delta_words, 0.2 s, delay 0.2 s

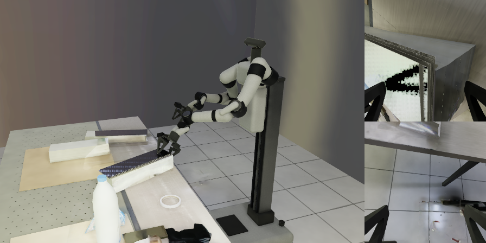R -41 779 2131, -73 67 -13, -37 -22 90, 89. L -100 801 1670, -49 75 -45, 55 66 51, 90. Base. Camera 868, 0 34 94, 100 0 0

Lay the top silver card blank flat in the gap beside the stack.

R right 0 close 1 L right 16 away 19 tipaway 0 close 1 B500500500
